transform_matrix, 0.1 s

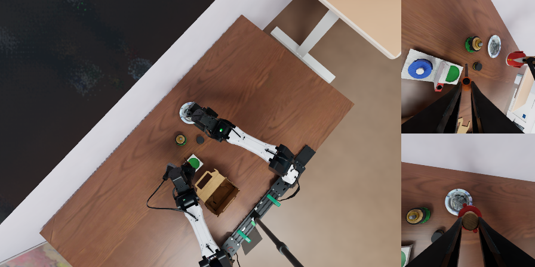R 537 -188 176, 60 -17 -78, 1 -97 22, 29. L 420 36 149, 40 -44 -80, 30 -77 57, 15. Camera 358 -5 1345, 10 -9 -99, -75 -66 -1
right matrix: 0.801 0.012 0.599 0.537 0.143 -0.975 -0.171 -0.188 0.582 0.223 -0.782 0.176; gripper: 0.029
left matrix: 0.866 0.302 0.399 0.420 0.470 -0.766 -0.440 0.036 0.173 0.568 -0.804 0.149; gripper: 0.015

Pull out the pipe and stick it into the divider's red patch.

right gripper: 0.018
left matrix: 0.678 0.664 0.316 0.408 0.732 -0.569 -0.375 0.045 -0.069 0.485 -0.872 0.168; gripper: 0.000
